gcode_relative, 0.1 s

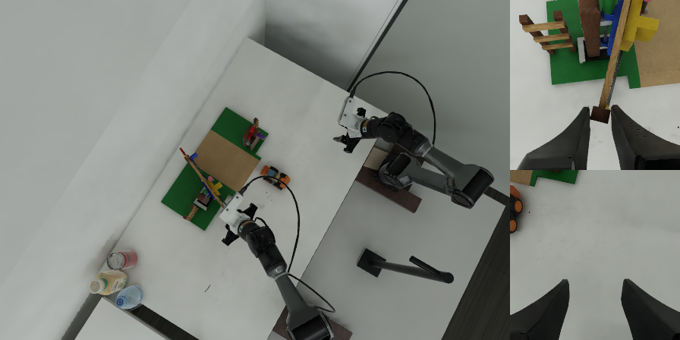R 223 -299 159, 47 7 -88, 15 -99 0, 46. L 387 110 138, 50 -6 -86, -15 -99 -2, 18. Camera 291 131 1440, 8 -14 -99, -86 -50 0

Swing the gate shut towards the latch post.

T1 G91 G1 X0.0 Y0.0 Z0.0 A0.0 B0.0 C0.0 S46.3
T2 G91 G1 X2.3 Y4.2 Z0.0 A0.0 B0.0 C-1.4 S15.8
